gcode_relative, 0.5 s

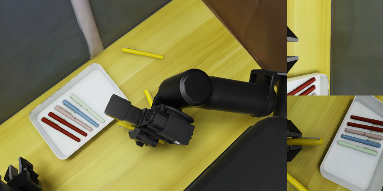R 239 8 101, 26 24 -94, 47 -87 -9, 15. L 360 312 112, 70 -1 -72, 0 -100 1, 25. Camera 169 37 857, 17 -14 -98, -63 -77 0

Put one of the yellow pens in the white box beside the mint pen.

T1 G91 G1 X54.4 Y14.7 Z11.7 A0.7 B0.4 C-5.9 S7.8
T2 G91 G1 X6.6 Y-25.8 Z-5.4 A-1.7 B0.6 C0.7 S22.7
